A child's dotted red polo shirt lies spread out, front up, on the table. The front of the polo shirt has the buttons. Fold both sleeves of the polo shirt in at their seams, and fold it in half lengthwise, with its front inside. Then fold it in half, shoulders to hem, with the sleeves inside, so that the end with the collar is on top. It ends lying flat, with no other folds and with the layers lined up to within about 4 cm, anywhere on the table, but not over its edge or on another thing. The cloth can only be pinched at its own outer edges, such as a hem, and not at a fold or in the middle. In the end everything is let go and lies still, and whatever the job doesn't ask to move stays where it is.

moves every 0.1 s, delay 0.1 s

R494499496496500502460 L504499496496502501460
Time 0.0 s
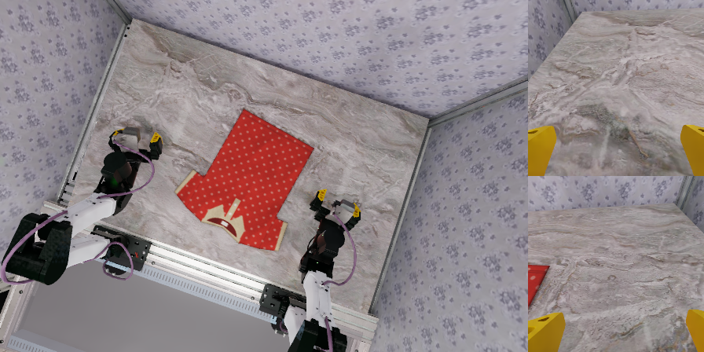C587 R563729246541542581590496457093 L401733299506545589599509488093

R489499491492499504460 L507499491493503502460
R479496484486499506465 L514496484487505504465
R472491480483499508485 L520491481484507505486
R467492476479500509492 L524490477481509507493
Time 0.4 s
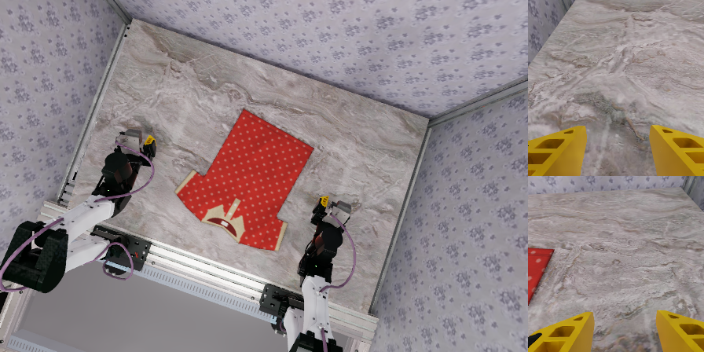C587 R558730243537551578591496459044 L403734296507552585598511485044

R467496472476501510500 L523495472478509508500
R479502475480503508500 L514504475481506507500
R479506470478504508500 L513506471479505507500
R477505468477504507500 L514504469478506507500
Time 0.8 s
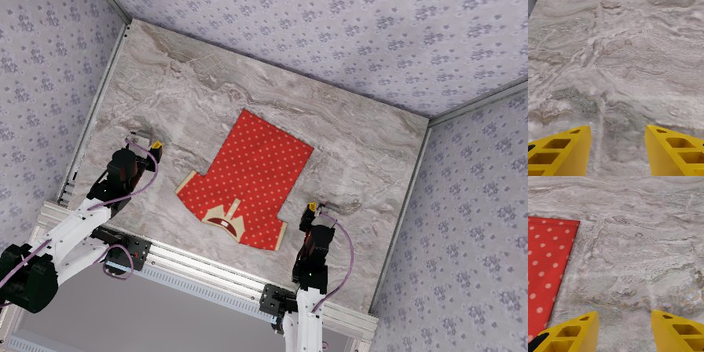C587 R548728237528568568593498463040 L411731290512565575595513473040

R480497475483503505500 L514497476483505505500
R479493475484503505500 L515493475484505505500
R477495471481504506500 L516496471482505506500
R481494477485503505500 L513496475485504505500
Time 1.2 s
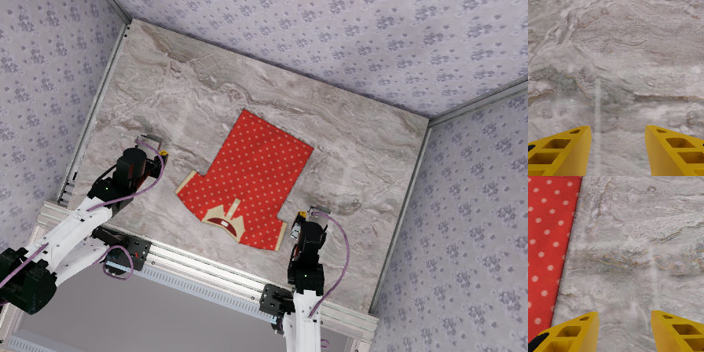C587 R539731230522582553594498465040 L416732283512578562592514464040

R479496475483503505500 L514497474483505506500
R477501470480503506500 L514502470479506507500
R470504469476501508500 L519504466476508509500
R470507468474501509500 L519506464474508509500
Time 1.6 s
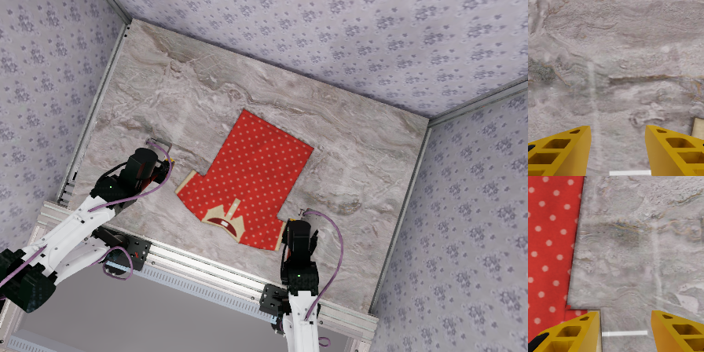C587 R531731223516590539594498466040 L423730277512586549589513456040

R479506474479502508500 L509507470479505508500
R481506475480502508500 L505508471479504508500
R481505478481501508500 L505507472480504508500
R481504482482500508500 L507505475482505507500
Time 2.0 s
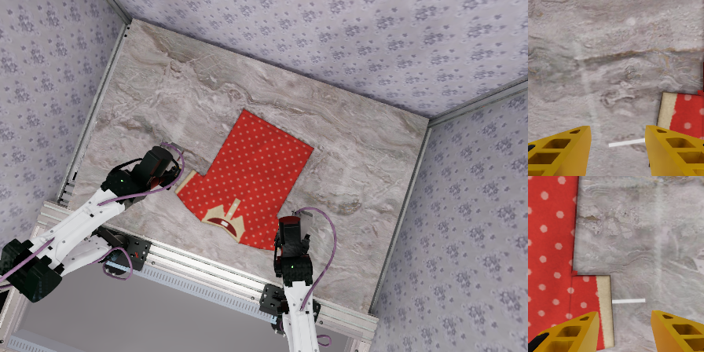C587 R525734217510597521594497466040 L428732270509594532585509448040

R483503484484500508500 L507505477483505507500
R487502485487500507500 L504506478483505507500
R489501487488500506500 L503506480484505507500
R490500489489500505500 L502505481485504506500
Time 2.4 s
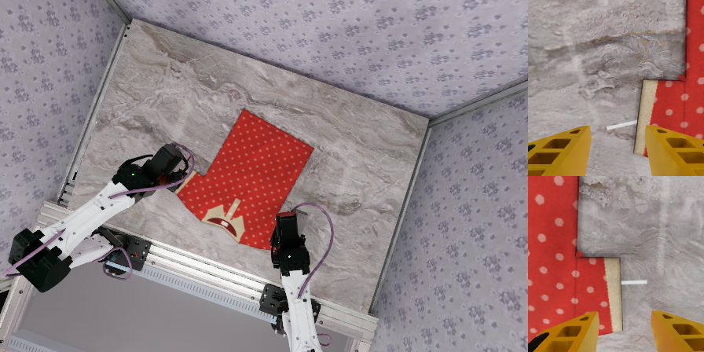C587 R521736214504600509594499466040 L432734267507598519582506443040

R492498492491500504500 L500503483488504505500
R494496493494500503500 L500503484489504505500
R495495494495500502500 L500503485488505506500
R496495494495500501500 L500505485487506506500
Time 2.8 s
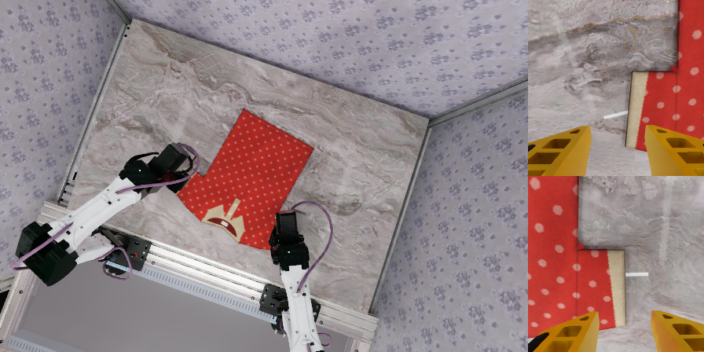C587 R520738213502600504594500467040 L433735264505599511581503441040

R496495494496500501500 L499504486488505505500
R496495494496500501500 L497502486491504505500
R497496495496500501500 L496499488493504504500
R499498496497500501500 L496498490494503504500
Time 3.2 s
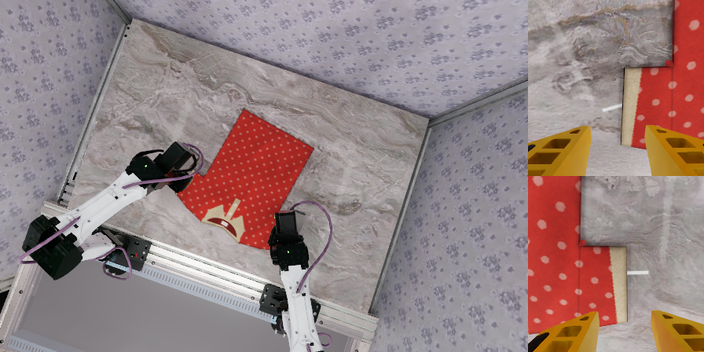C587 R519737213501600503594500467040 L434737263503600505579501439040

R500499497 L496498491494503503500
R500500497 L496498491495502503500
L496499492495502503500
L496500493496501503500
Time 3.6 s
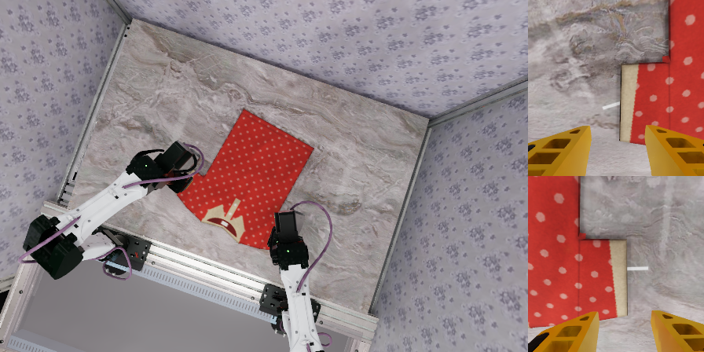C587 R519736212500600500594500467040 L434736262502600502578500438040

L498501495498501502500
L499500497
hold
hold
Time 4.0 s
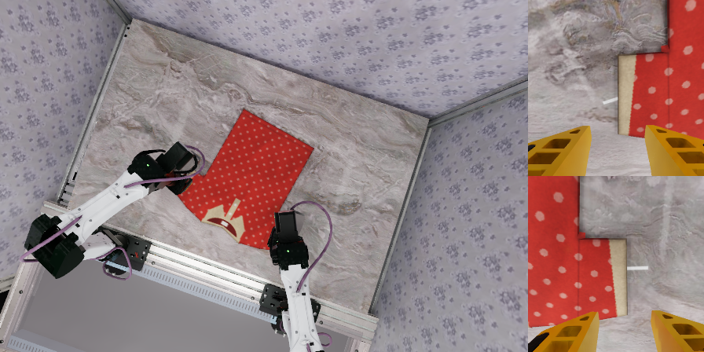C587 R519736212500600500594500467040 L434736260500600500577500437040

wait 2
R501509500 L501509499
R501517499 L502516498
R500518499 L502517498
R500521499 L502521499
R500520502 L502521502
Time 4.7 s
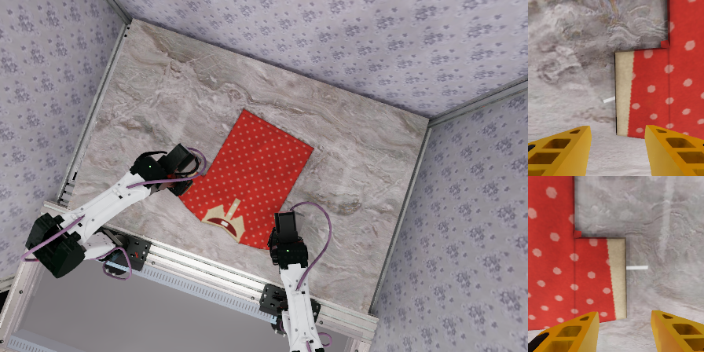C587 R519739211500600499594499467040 L433738259499600498577500436040

R500521503 L503520502
R500519503 L503519502
R500516502 L503516503
R500515502 L503515503
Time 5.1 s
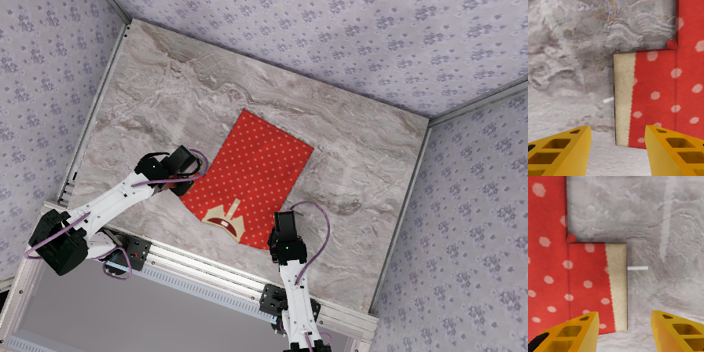C587 R519743211500600499594499467040 L433742259499600498576500435040

R500515501501499500500 L502515503
R500516501 L502516502
R501515500 L501515502
R501512500 L502512502
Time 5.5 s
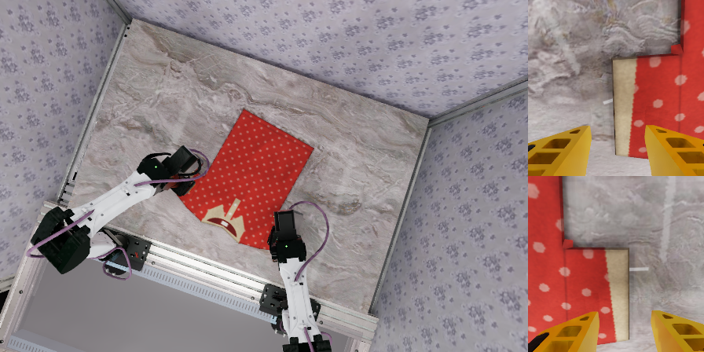C587 R519745211500600499594499467040 L434745259499600499576500435040

R500509500 L501510502
R500508500 L501508502
R500508499 L501508501
R501508498 L500508501
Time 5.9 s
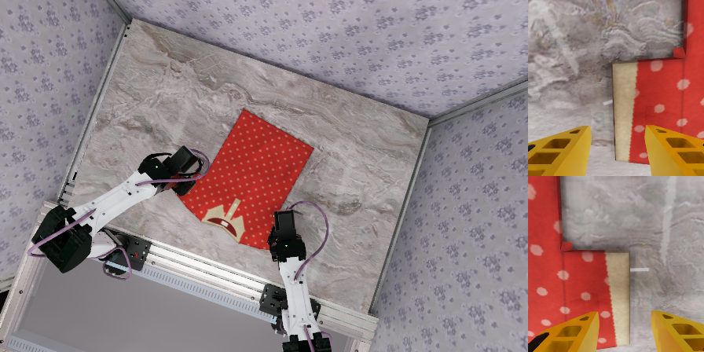C587 R519746212500600499594500467040 L434746259499600499576500435040

R501508498 L500507501
R501506499 L500506500
R500503500 L501504501
R500501501501499500460 L501502501500499500460
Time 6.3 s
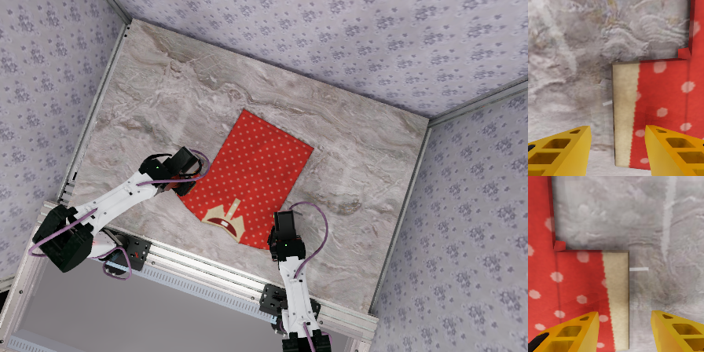C587 R519748211500600499594499467040 L434747259500600499577500436040

R500500500501499500460 L501500501500499500460
R500500500500499500483 L500500500500500500482
R500499500500499499489 L500499501500500500489
R500499500500500500489 L500498501500500500489
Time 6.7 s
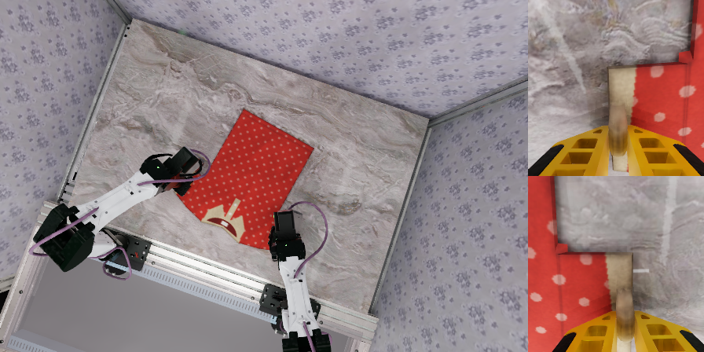C587 R519748211500600500595500467011 L434748259500600499577500437012

R500499500500500500489 L500498501500500500489
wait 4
R500491500497501500490 L500492500499500501490
R500482501495501501490 L501486500497500503490
R495470504492503503490 L503475499494498504490
R489462506489505505490 L505469496491497506490
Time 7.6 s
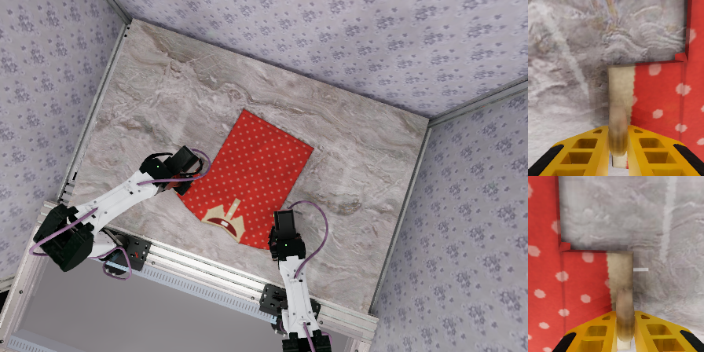C587 R519746212500600499595500468011 L435746260500600499577500437012

R482463505486509504490 L507469488489495508490
R476467502483512502490 L508471480488493509490
R469478501484516500490 L512477474489490511490
R464486502487519499490 L514480472490487512490
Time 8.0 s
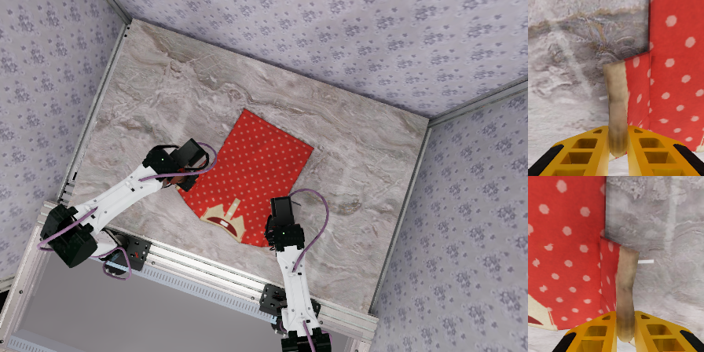C587 R513735219496600493593501463011 L441736261497600495580500440012

R469496501491519499490 L517488471492485510490
R474502502494518498490 L518495471494483508490
R485502500495514498490 L513501475496484506490
R491499500496510499490 L511504480497486504490
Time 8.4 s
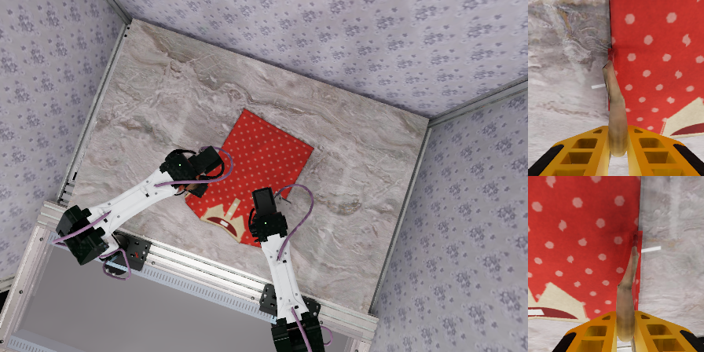C587 R504735221496599487587497451011 L449733255492599490586502449012

R493499502498507499514 L505503487498490503490
R492500502498506499511 L502501492498493502490
R491501503498505500521 L502502494498495502514
R490501504499504500512 L504503494499497501511
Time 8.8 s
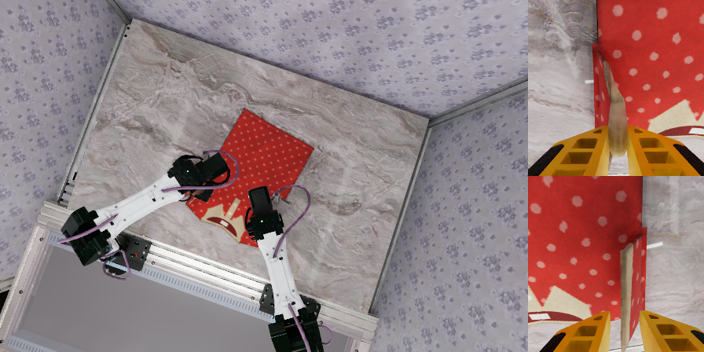C587 R502736221496599486585496447024 L451734251491599489590504456012

R500488502499503500513 L506504493498498501521
R508475500500502500506 L507504493499499501511
R522471495 L511497494502499498512
R534471488 L516490495505500496506
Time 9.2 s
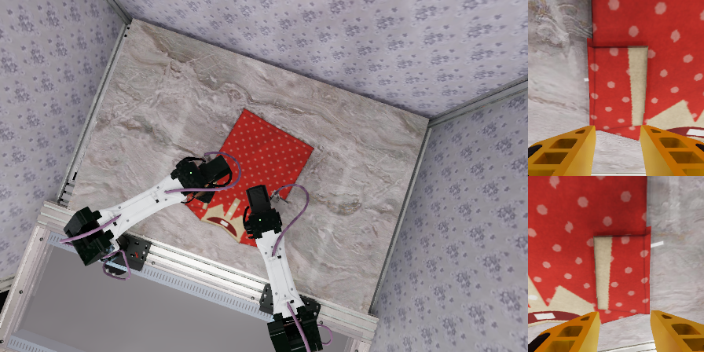C587 R502734222496599486584496446039 L452735250489599488591505458034

R541471484 L519484496507500494500
R543476481 L531480497511501492500
R543483477497498499500 L540477499513500490500
R545488475496497499500 L548476500516501488500
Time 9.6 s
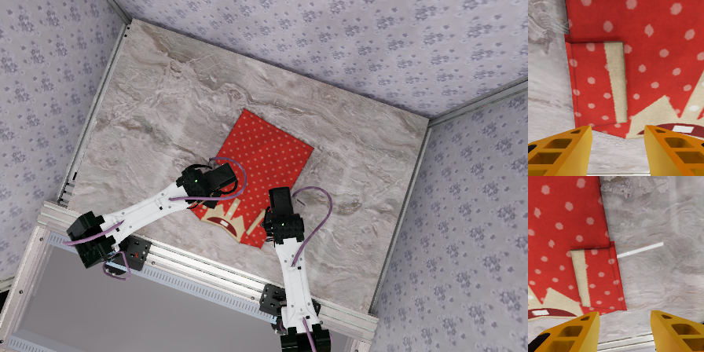C587 R514728221494599489582499442039 L458733246492599492590504456039

R532491477496496498500 L535482503512499491500
R532492479496496498500 L533489504512498493500
R535493478497496498500 L536493505511498494500
R542494477497496498500 L545495505513499493500
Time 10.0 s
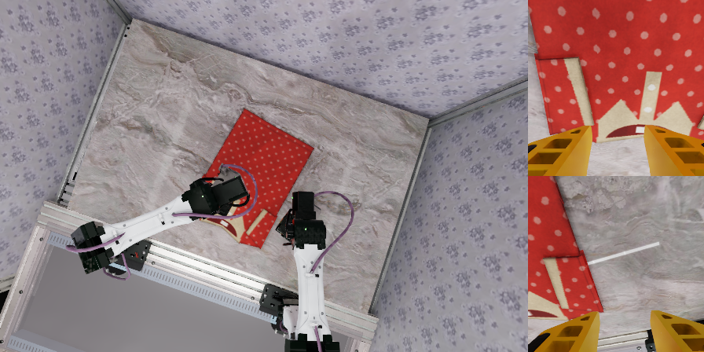C587 R525726218492599488582499442039 L469728244501600502589500455039

R534494479497497497500 L537498503510500495500
R532494479497495497500 L537500503510499495500
R534495478497495497500 L539500505511498495500
R541495476497496497500 L546500505512499494500
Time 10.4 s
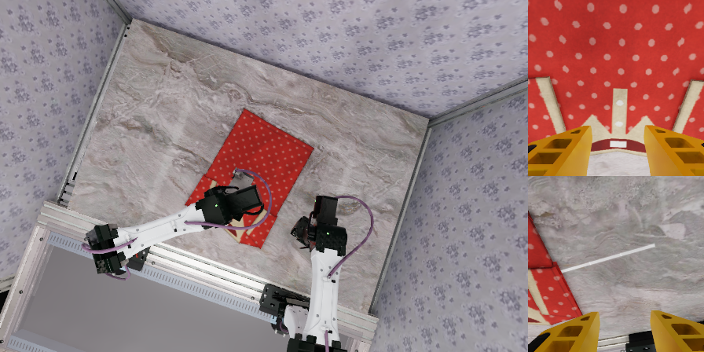C587 R536726216492599488582500442039 L481728243506599509589499454039

R533495479497497497500 L535501503510499495500
R531495480497496497500 L536502503511499494500
R532496480497495498500 L538503505512499494500
R539496479496496498500 L548503505513499492500
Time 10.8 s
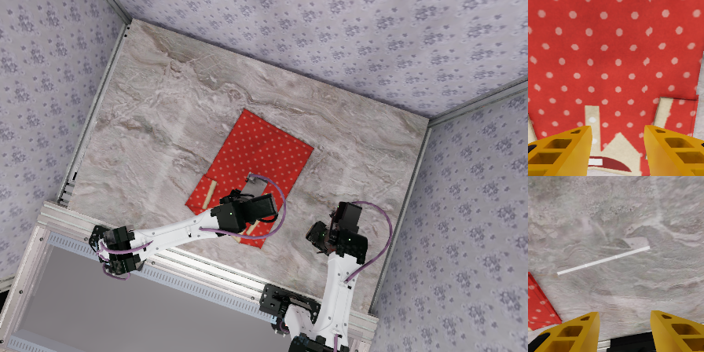C587 R547727212492599488582499442039 L492729242510598516588499453039

R532496482496497497500 L539503504511499494500
R526496486496496497500 L537505503511499493500
R522497490496496498500 L535504506512499493500
R523497491497496499500 L537505506512499492500
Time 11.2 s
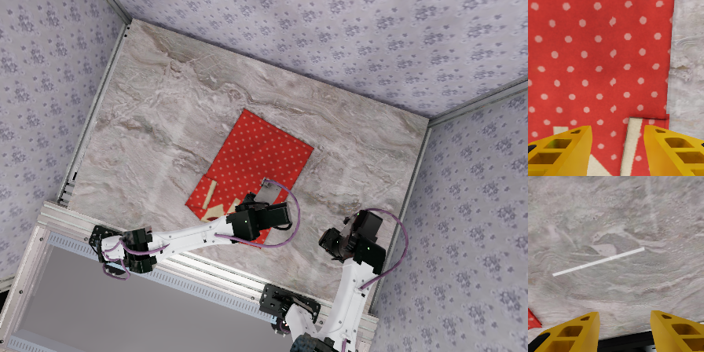C587 R556727208493599488582499442039 L503731241515596524588498452039

R523497491497498498500 L536505505511499493500
R518496493497498498500 L529503505510499494500
R512496496497498498500 L524502506510499494500
R508496497497498498500 L519502507509498494500
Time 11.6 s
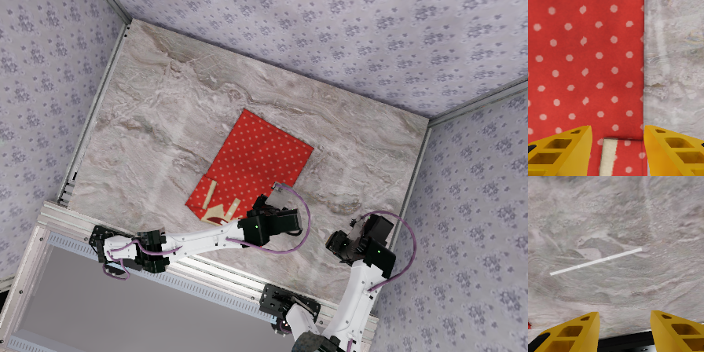C587 R561727206493599488582499443039 L511733240519593530587498451039

R506496497497498498500 L519503507509498494500
R506496497497499498500 L519504506508499494500
R506496497497500498500 L519503506508499494500
R506496497497500498500 L519502505508499494500
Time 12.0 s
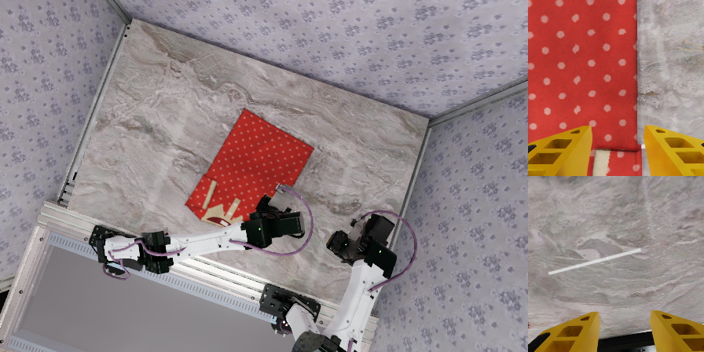C587 R562727206493599488583499445039 L514735241521592534587498451039

R504497496497500499500 L519501505508499494500
R502498496497500499500 L518501505507499494500
R500499496 L515499505506499495500
R499499497 L512498506506499495500
